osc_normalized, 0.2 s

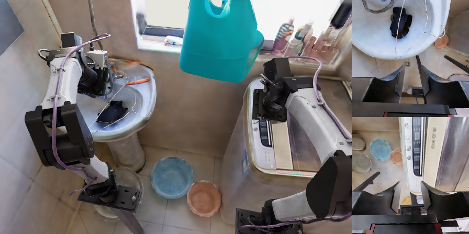R 303 -215 659, 47 -7 -88, 1 -100 9, 49. L 292 379 673, 49 0 -87, 0 -100 0, 40. Camera -200 -7 1288, 58 12 -80, 19 -98 0

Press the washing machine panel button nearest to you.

[-0.018, -0.001, 0.023, 0.007, -0.008, -0.006, -0.14, 0.000, 0.000, 0.000, 0.000, 0.000, 0.000, 0.07]
